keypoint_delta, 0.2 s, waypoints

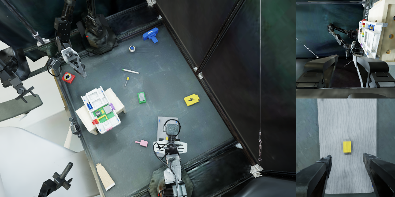R 101 970 87, 1 90 44, 100 1 -5, 42. L -295 802 369, 52 1 -86, -1 100 1, 30. Camera 1037, 0 95 30, 100 0 0

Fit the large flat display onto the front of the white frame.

R501516506507504494498502494 L496503503495506497494497495
